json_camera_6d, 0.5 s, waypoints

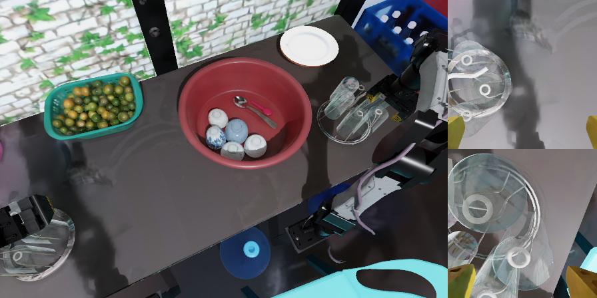R 482 -126 736, 12 33 94, 62 72 -32, 70. L -412 137 486, -18 -4 98, 91 -38 15, 94. Camera 808, 0 -41 -91
{"right": {"position": [0.482, -0.126, 0.736], "rotation": [0.779, -0.616, 0.118, 0.616, 0.718, -0.325], "gripper": 0.070}, "left": {"position": [-0.412, 0.137, 0.486], "rotation": [-0.367, -0.924, -0.107, 0.912, -0.380, 0.151], "gripper": 0.094}}

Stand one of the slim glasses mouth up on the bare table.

{"right": {"position": [0.482, -0.105, 0.764], "rotation": [0.785, -0.600, 0.158, 0.613, 0.713, -0.339], "gripper": 0.069}, "left": {"position": [-0.412, 0.137, 0.486], "rotation": [-0.367, -0.924, -0.108, 0.912, -0.380, 0.151], "gripper": 0.094}}
